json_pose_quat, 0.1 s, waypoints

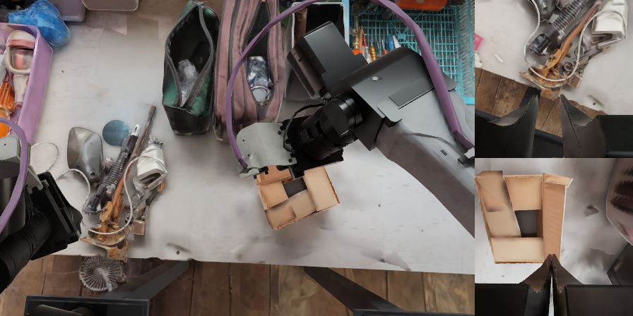R 299 -68 162, -17 37 -91, 94 35 -3, 0. L 188 294 190, 44 18 -88, 37 -93 0, 23. Camera 190 20 692, 19 3 -98, 4 -100 -2
{"right": {"position": [0.299, -0.068, 0.162], "rotation": [0.178, -0.560, -0.802, -0.105], "gripper": 0.000}, "left": {"position": [0.188, 0.294, 0.190], "rotation": [0.047, -0.953, -0.180, -0.240], "gripper": 0.023}}

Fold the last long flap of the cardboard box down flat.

{"right": {"position": [0.349, -0.056, 0.142], "rotation": [0.172, -0.554, -0.806, -0.115]}, "left": {"position": [0.186, 0.293, 0.190], "rotation": [0.045, -0.953, -0.177, -0.242]}}
